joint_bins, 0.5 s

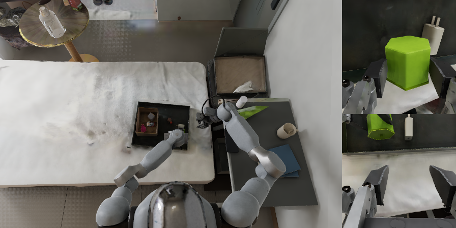R joints -15 47 -26 73 2 -23 -64, 552 -189 153, 14 40 -91, 98 -18 7, 54. L joints 34 -87 24 -72 -121 -41 -58, 520 -85 56, 42 -15 -90, 90 -4 43, 49. Camera 41 17 1451, 41 -2 -91, -3 -100 1

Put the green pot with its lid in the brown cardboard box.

128 128 128 128 128 128 128 140 114 148 113 97 143 135 74 108
